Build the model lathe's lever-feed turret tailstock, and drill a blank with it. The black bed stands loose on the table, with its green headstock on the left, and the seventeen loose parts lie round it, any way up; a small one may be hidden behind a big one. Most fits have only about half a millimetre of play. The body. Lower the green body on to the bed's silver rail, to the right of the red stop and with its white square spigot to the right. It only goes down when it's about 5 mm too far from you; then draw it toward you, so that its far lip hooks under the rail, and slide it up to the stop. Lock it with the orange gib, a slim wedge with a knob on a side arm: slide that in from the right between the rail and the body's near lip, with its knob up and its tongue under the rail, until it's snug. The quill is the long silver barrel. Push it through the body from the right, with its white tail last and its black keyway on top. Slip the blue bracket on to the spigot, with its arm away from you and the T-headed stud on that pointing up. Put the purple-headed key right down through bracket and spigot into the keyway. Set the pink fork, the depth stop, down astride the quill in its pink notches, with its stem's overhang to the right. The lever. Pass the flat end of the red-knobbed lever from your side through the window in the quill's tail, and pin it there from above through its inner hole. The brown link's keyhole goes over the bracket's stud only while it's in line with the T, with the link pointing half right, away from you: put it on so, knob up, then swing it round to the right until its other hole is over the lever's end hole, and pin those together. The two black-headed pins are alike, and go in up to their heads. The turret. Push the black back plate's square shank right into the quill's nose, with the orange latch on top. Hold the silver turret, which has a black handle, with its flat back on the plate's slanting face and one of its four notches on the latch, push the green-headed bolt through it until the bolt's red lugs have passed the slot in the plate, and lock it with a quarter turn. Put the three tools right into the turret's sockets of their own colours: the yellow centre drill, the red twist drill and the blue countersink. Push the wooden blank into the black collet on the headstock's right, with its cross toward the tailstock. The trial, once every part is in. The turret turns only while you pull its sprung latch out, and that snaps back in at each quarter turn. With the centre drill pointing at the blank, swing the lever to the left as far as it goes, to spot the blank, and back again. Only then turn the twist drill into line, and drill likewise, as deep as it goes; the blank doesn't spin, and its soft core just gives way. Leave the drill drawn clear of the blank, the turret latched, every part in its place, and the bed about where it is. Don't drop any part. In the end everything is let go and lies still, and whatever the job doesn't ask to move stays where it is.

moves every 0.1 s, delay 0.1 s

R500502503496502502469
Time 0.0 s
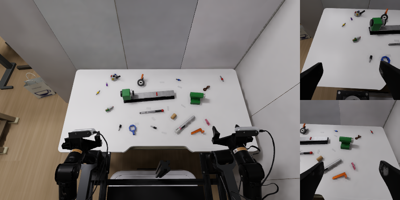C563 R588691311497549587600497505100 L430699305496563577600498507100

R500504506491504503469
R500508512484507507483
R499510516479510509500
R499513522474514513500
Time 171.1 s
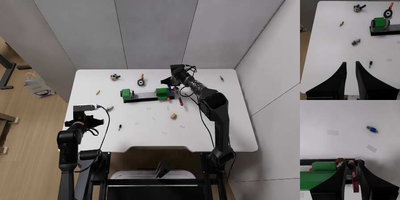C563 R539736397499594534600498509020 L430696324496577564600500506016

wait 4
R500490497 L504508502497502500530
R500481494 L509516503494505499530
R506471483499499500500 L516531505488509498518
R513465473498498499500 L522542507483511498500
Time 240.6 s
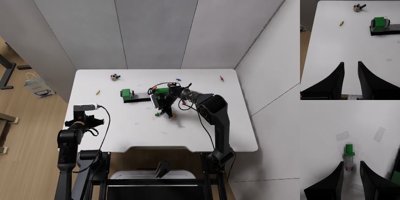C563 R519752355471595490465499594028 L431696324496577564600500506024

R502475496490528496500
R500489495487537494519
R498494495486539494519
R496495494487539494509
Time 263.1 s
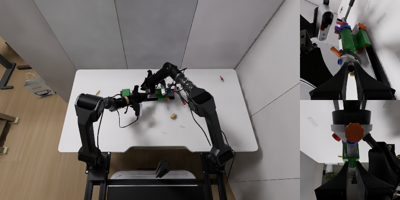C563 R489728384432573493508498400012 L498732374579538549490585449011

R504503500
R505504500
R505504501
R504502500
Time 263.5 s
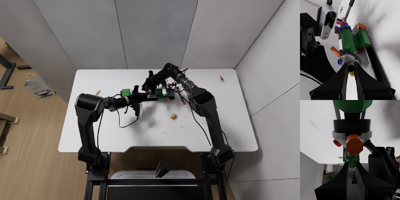C563 R491729384432573493508498400012 L498732374579538549490585449011

R504503500
R504503500
R503502501
R503502501
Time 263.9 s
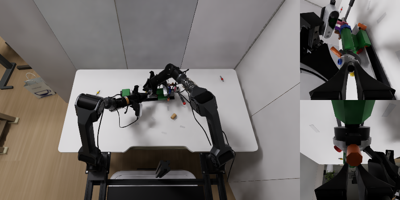C563 R493731384432573493508499400012 L498732374579538549490585449011

R503501500
R503502500
R502501500
hold
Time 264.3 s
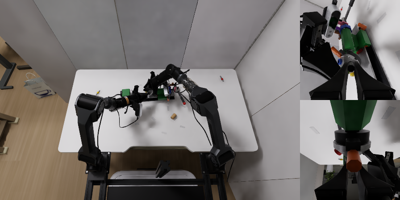C563 R493732384432573494508499400012 L498732374579538549490585449011

hold
hold
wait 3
R501500500500500500514 L500500500500500500514
R501500501500500500510 L500500500500500500510
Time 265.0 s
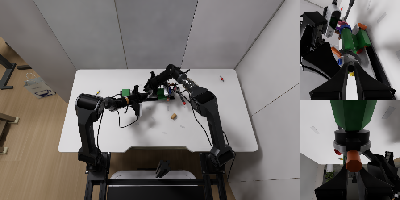C563 R493732384432573494508499400013 L498732374579538549490585449012

R501500501500500500506 L500500500500500500507
R500500500 L499502500
L499503499
L499503499
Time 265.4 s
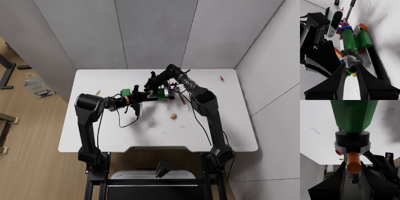C563 R494732384432573494508499400022 L498732374579537549491586449018

L500503499
L499503499
L499502500
L499502500
L500502499
L500502499
L500502500
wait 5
R506493501 L492498495
R513486501 L484494491
R526479495502496498500 L479480487498499500500
R537476489506493495500 L479466486498497499500
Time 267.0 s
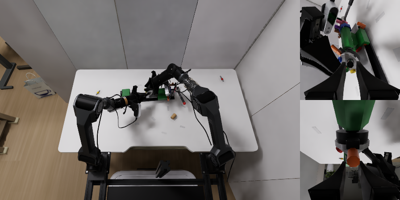C563 R496729384431573494508499400022 L495731373578539549490585448018

R550477475513485491500 L486470493489486498500
R558480465518480487500 L493482500481476498500
R563482459522475485500 L497493505475470496517
R564483457523473485500 L497498507473466493517
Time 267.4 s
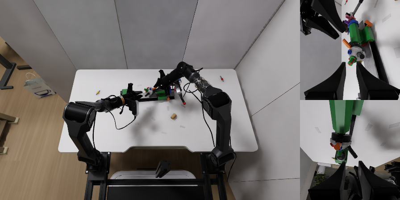C563 R512720376439579495524512404022 L491723372570544557501578438021

R564484458525472485500 L496499508473466490510
R565484459525472485500 L497497509474466488500
R565484460526472484500 L498496509475467486500
R565484461527472484500 L499496508475467485500
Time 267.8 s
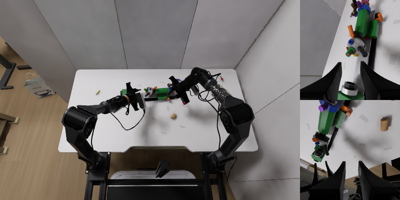C563 R533713360453588499556529422022 L489724374550558564534556424032

R564485462528473483500 L499496507474468484500
R563485462529473482500 L500496506474468483500
R563484463529475480500 L500497505474469482500
R562484464530477478500 L501498504474470482500
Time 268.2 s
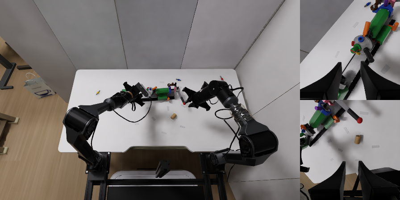C563 R552708347464592513578538450022 L488724377538568563564530430032

R561484466530481476500 L502501503473471481500
R560484467531483474500 L502503503473471481500
R553485472527488475500 L501504503473472481500
R546487476524491476500 L500504504472472480500
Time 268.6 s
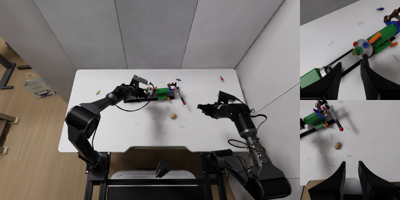C563 R574701333481589541595527485022 L488724379532579553590493457032

R536489482519495480500 L500503503472472479500
R529491487515497483500 L501502503472473479500
R521493492510499487500 L502502503471474479500
R516494496507500490500 L503502503471475479500
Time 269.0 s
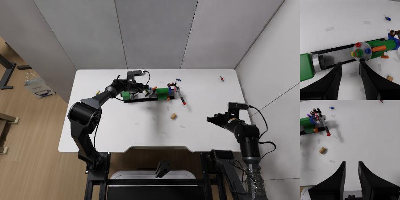C563 R585698326494581559599511495022 L488724380535584541594467489032

R510496499504500494500 L503502502470477478500
R507497501503500496500 L503501502470477478500
R504498503502500498500 L503501502470479477500
R502498503 L504500503469479477500
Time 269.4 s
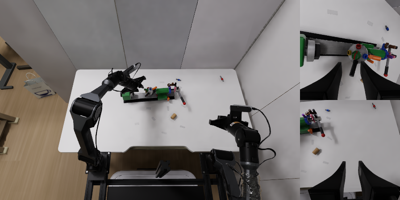C563 R588697324501578563600503495022 L488725382546585525581448529032

R501498503 L505500502472483479500
R501498503 L505499501475486481500
R501498503 L505499500480489484500
R501499502 L505499500483492487500
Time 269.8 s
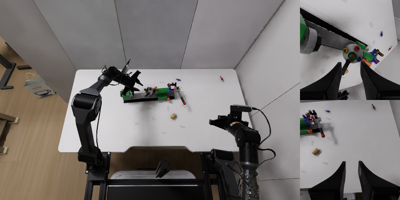C563 R588697324501577564600503496022 L488726384563577511554447565032

L507500500488495490500
L508502500492497493500
L507501500495498496500
L504500499497499497500
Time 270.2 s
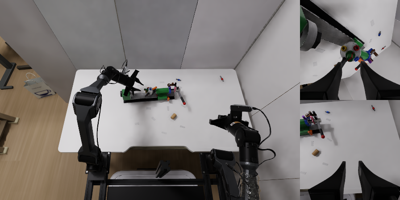C563 R589696325501577564600502495022 L489727384569572506544451575032

L503498499
L503498499
L502498498
L502498498
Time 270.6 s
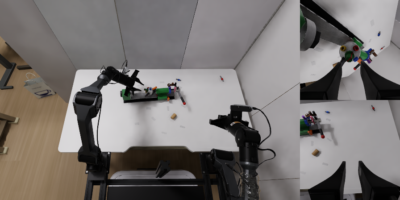C563 R589696325501577564600502495022 L490727384570571506542451576032

L502499499
hold
hold
hold
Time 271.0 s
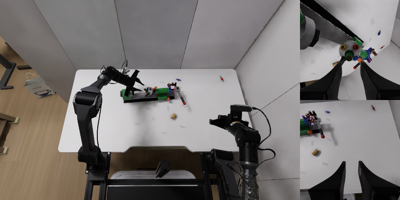C563 R589697325501577564600502495022 L490727384571570505542451577032

hold
L502503499501501500491
L504505499502501499491
L508510498502500499493
L512515498
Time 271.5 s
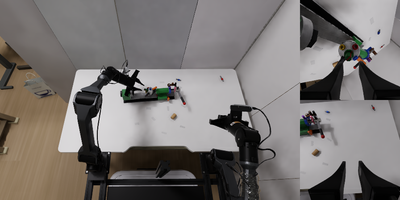C563 R589697325501577564600502495022 L491727384572569506542450575027

L513516498
L512514499
L509511499
L506508499
